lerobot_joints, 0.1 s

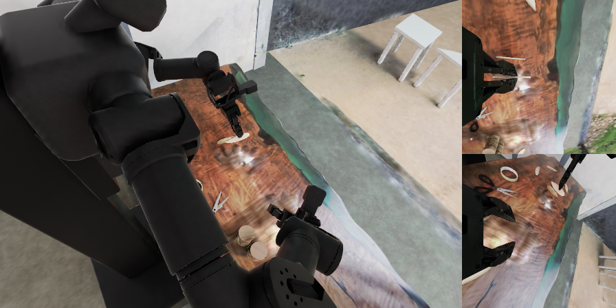R joints 6 -78 33 -103 -63 22 20, 315 -335 98, 29 49 -82, 54 -79 -28, 59. L joints -23 22 -35 -91 102 62 63, 378 30 92, 15 -29 -95, -13 -95 27, 4. Camera -21 -528 960, 30 47 -83, 84 -54 0
{"right_j1.pos": 5.9, "right_j2.pos": -77.6, "right_j3.pos": 32.7, "right_j4.pos": -102.7, "right_j5.pos": -63.4, "right_j6.pos": 22.1, "right_j7.pos": 20.0, "right_grip.pos": 63, "left_j1.pos": -22.6, "left_j2.pos": 21.5, "left_j3.pos": -34.6, "left_j4.pos": -90.6, "left_j5.pos": 102.4, "left_j6.pos": 62.0, "left_j7.pos": 63.0, "left_grip.pos": 4}

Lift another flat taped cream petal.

{"right_j1.pos": 7.8, "right_j2.pos": -80.2, "right_j3.pos": 33.7, "right_j4.pos": -99.8, "right_j5.pos": -59.2, "right_j6.pos": 17.5, "right_j7.pos": 22.7, "right_grip.pos": 64, "left_j1.pos": -22.4, "left_j2.pos": 21.4, "left_j3.pos": -35.7, "left_j4.pos": -91.7, "left_j5.pos": 102.4, "left_j6.pos": 62.4, "left_j7.pos": 65.9, "left_grip.pos": 0}
